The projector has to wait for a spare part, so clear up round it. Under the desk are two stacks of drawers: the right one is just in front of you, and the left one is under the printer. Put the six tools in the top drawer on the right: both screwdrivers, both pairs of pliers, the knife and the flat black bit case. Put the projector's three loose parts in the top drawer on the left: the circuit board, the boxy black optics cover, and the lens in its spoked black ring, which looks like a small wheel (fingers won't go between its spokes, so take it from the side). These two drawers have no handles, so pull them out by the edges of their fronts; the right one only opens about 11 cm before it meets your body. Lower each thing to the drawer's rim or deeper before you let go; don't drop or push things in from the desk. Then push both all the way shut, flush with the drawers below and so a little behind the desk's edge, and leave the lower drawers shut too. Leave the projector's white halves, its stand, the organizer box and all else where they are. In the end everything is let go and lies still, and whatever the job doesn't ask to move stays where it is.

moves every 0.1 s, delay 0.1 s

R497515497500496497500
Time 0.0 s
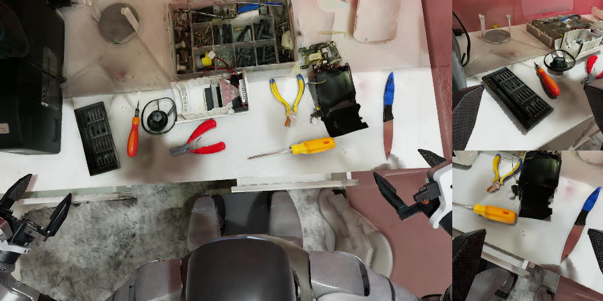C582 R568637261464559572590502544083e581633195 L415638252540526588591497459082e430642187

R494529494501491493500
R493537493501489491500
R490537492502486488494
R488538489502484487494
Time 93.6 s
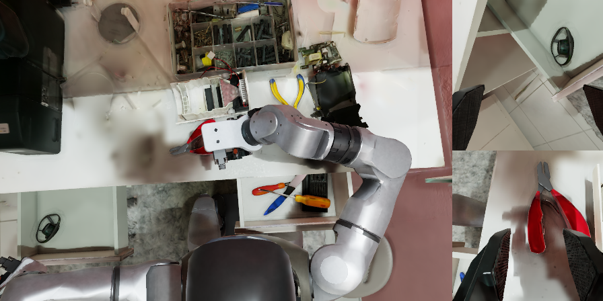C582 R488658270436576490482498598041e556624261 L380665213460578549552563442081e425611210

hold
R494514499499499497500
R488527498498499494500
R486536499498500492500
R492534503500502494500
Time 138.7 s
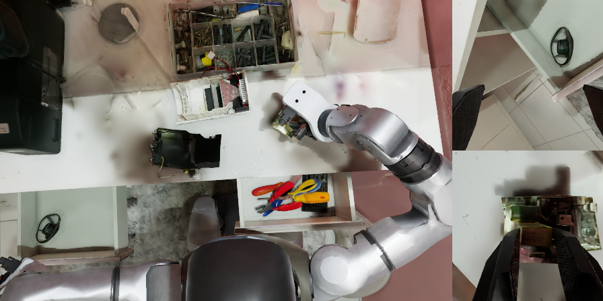C582 R526660282460588524556503583026e574615245 L380665213460578549552563442081e425611210

R474501474502478503490
R478501476502478503490
R480501478502478502490
R483509481502480502490
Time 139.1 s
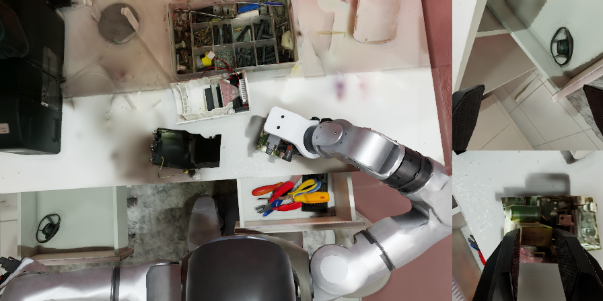C582 R519660273452587514533503595026e574616245 L380665213460578549552563442081e425611210

R485517484502482502490e500507503
R487521489501487502490
R491521493501492501490
R495519496499497501490
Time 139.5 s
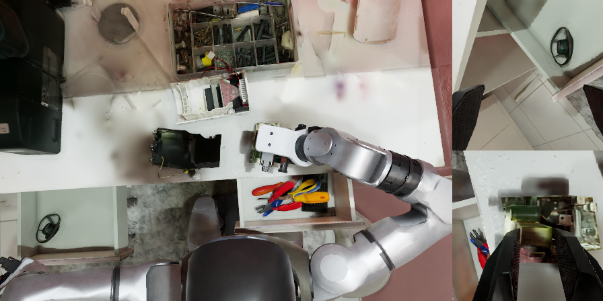C582 R515666269450586508518501598026e575618245 L380665213460578549552563442081e425611210

R495515497
R496509498
R496505498
R496503498499498501514
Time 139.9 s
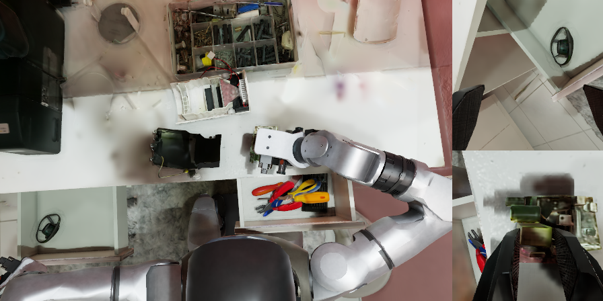C582 R515668269449586508517501598026e575619246 L380665213460578549552563442081e425611210

R497504498499498500514
R497504497499498500511
R497504497
R498503497
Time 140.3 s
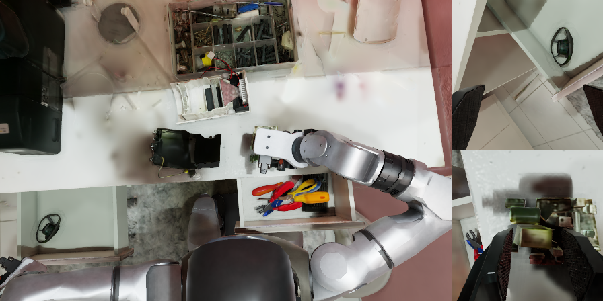C582 R515669269449585508516500599038e575620246 L380665213460578549552563442081e425611210

R499502498
hold
R505484499
R510466498
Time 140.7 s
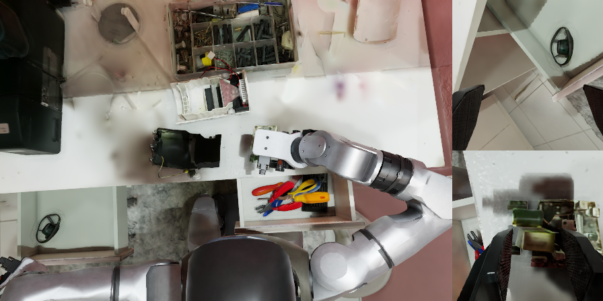C582 R515668268449586506515501599038e575618245 L380665213460578549552563442081e425611210

R512452499
R514449499
R509467499
R506485501
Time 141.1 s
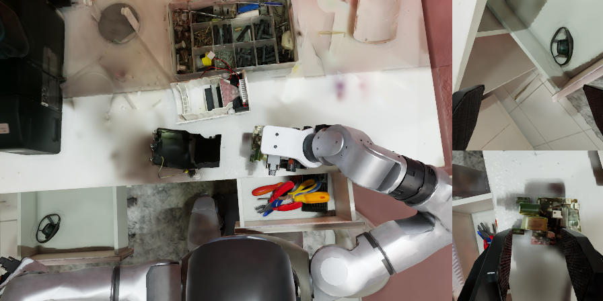C582 R518653268450586507514500599038e575613243 L380665213460578549552563442081e425611210

R502495501
R502496503501502501500
R502496503501503501500
R502496503502502501500
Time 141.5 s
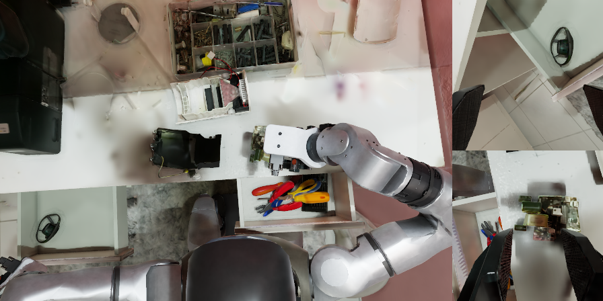C582 R519653267450586506515502599038e575612242 L380665213460578549552563442081e425611210

R501497502
R500498502
R500498501
hold
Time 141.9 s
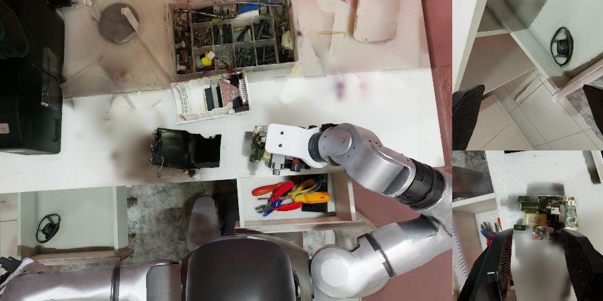C582 R519652267449586507515501599038e576612241 L380665213460578549552563442081e425611210

hold
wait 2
R507509490494501504493
R514518480488502507493
R512518480488501506500
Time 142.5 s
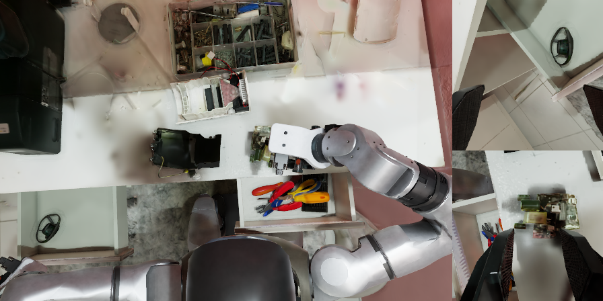C582 R522655265446584503519509598032e578612237 L380665213460578549552563442081e425611210

R510517479489499507492
R512520475487501508492
R513519478488501507500
R510518476488501508492
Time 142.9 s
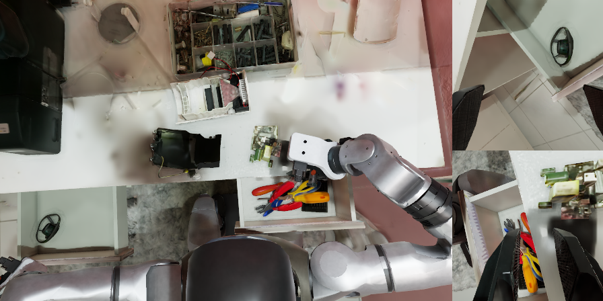C582 R527661258439579493520524595025e581612228 L380665213460578549552563442081e425611210

R513520474487503508493
R513518476488504507500
R513518475489504507492
R515520472488506508492
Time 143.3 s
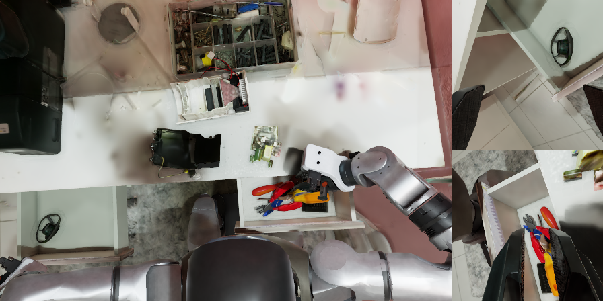C582 R531667250432572486522538590015e581610223 L380665213460578549552563442081e425611210

R514519474489507507500
R514517473489508507500
R516518470489510507500
R515516472490510506500
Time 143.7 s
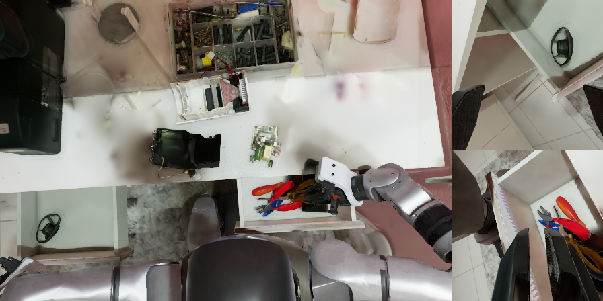C582 R537674241425564486527551582011e581609220 L380665213460578549552563442081e425611210

R514515470492513506495
R516515467493516505495
R512512473494513503500
R510508475497515501496
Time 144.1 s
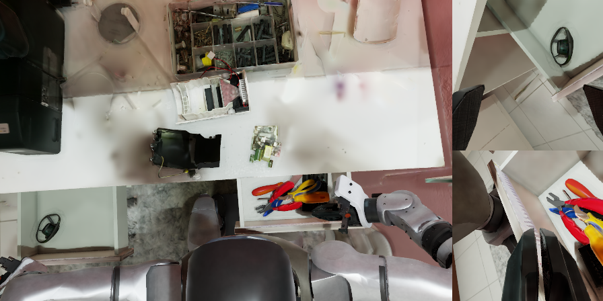C582 R542679233420559494537557574002e581609219 L380665213460578549552563442081e425611210

R510506473498518500500
R511506469499522499500
R511506471500523497500
R509509472500523497500
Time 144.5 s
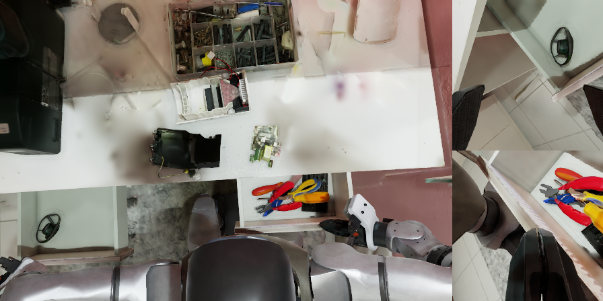C582 R547682226424562518557552563000e582612218 L380665213460578549552563442081e425611210

R507511473500522498500
R507520479501520497500
R507526484501518496500
R504519503503517498500
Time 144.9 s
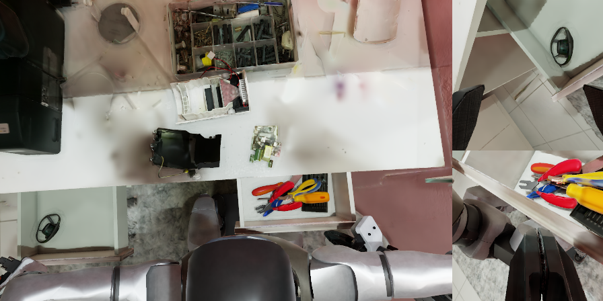C582 R550688223431563537571547553000e584619219 L380665213460578549552563442081e425611210

R501507519504516500500
R499501517502512501500
R498500526504514501500
R497500532506515501500
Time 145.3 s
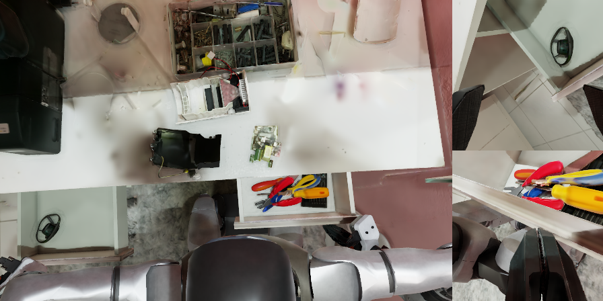C582 R550690230437560549577543547000e585625219 L380665213460578549552563442081e425611210

R496500529505514501500
R496500531506514501500
R495500532506514502500
R495501528505512502500
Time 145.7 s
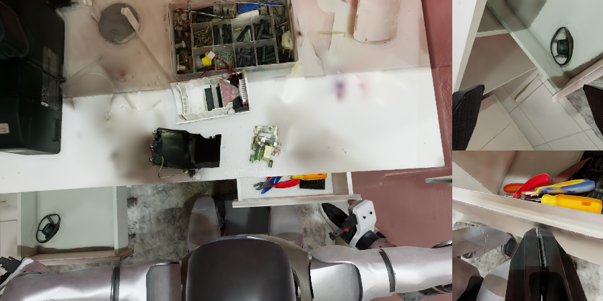C582 R549690243446555564584537539000e585627221 L380665213460578549552563442081e425611210

R495501528505512502500
R496501524504511502500
R495502522503510502500
R496502514501507502500
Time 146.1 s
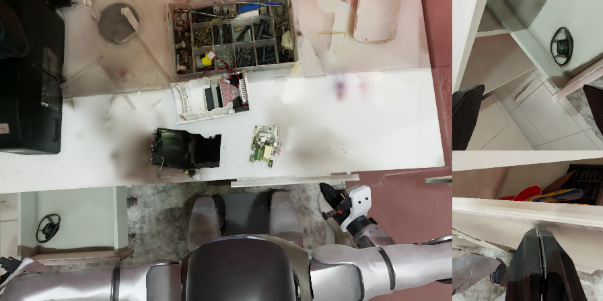C582 R549690254454548574588534532000e584630222 L380665213460578549552563442081e425611210

R496502511500506501500
R496503508500505501500
R495503507500505502500
R495503505500504502500
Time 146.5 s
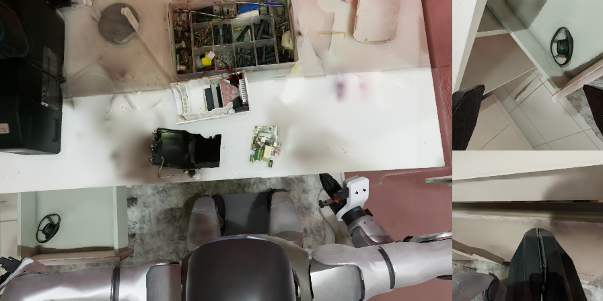C582 R549690260460546580591532527000e584632224 L380665213460578549552563442081e425611210

R496503502499503502500
R496503501499502502500
R496503501499502502500
R495502503499502502500
